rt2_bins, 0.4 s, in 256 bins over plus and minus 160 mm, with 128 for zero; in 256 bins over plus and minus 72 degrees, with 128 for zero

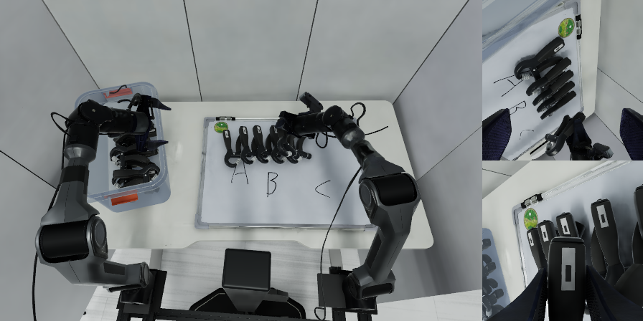R 468 -106 161, 39 57 -73, -13 -75 -65, 28. L 379 241 291, 45 -51 -73, 81 -10 57, 84. Camera -89 6 961, 47 2 -88, 3 -100 -1

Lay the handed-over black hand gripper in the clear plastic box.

0 101 200 173 165 160 131 255 91 84 144 97 113 123 41
